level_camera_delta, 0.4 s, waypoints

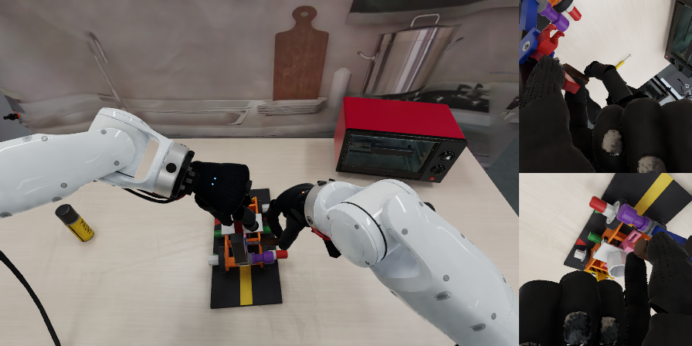R 26 482 275, -50 80 -35, 8 -36 -93, 10, tips 3 -145 188, 7 -163 181, -4 -127 90, 6 -125 86, 10 -127 69. L -46 432 277, 2 100 1, 100 -2 6, 10, tips -15 149 186, -14 161 176, -11 134 94, -1 132 79, 10 126 67. Camera 699, -1 73 68, 100 2 0

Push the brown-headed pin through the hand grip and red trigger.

R489499498500501500490t500500500i500500500m500500500l500500500 L500500500500500500490t500500500i500500500m500500500
